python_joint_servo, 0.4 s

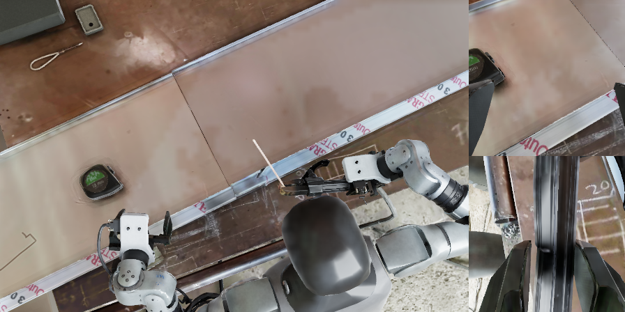R joints -5 -64 -6 -41 19 45 76, 157 -143 100, -3 59 -81, 97 -16 -16, 26. L joints -6 49 53 -43 1 84 -84, 221 279 179, 75 -31 -58, -38 -93 1, 82. Camera 32 162 1367, 20 -7 -98, -32 -95 0
right.servo_j([-0.094, -1.124, -0.098, -0.724, 0.339, 0.783, 1.331])
right.gripper.move(0.026)
left.servo_j([-0.100, 0.849, 0.932, -0.748, 0.016, 1.468, -1.459])
left.gripper.move(0.082)

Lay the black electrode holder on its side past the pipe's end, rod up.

right.servo_j([0.084, -1.175, 0.052, -0.656, -0.051, 0.409, 1.152])
right.gripper.move(0.000)
